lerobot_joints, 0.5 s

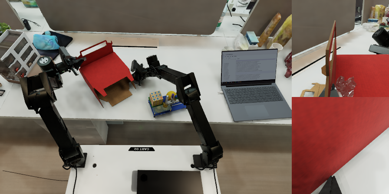R joints 26 152 118 -10 -50 -37, 498 90 9, 6 89 -45, 100 -8 -3, 0. L joints 23 118 66 53 76 2, 491 330 180, 60 -80 -1, -80 -59 -4, 3. Camera -177 4 869, 53 -1 -85, 0 -100 2
{"right_j1.pos": 26.3, "right_j2.pos": 152.3, "right_j3.pos": 118.3, "right_j4.pos": -10.0, "right_j5.pos": -50.3, "right_j6.pos": -36.6, "right_grip.pos": 0, "left_j1.pos": 23.0, "left_j2.pos": 118.0, "left_j3.pos": 66.5, "left_j4.pos": 53.4, "left_j5.pos": 76.0, "left_j6.pos": 2.0, "left_grip.pos": 3}

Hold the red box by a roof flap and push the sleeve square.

{"right_j1.pos": 25.4, "right_j2.pos": 145.5, "right_j3.pos": 119.3, "right_j4.pos": -18.7, "right_j5.pos": -47.1, "right_j6.pos": -35.9, "right_grip.pos": 22, "left_j1.pos": 23.0, "left_j2.pos": 118.9, "left_j3.pos": 66.4, "left_j4.pos": 54.4, "left_j5.pos": 76.1, "left_j6.pos": 1.5, "left_grip.pos": 0}
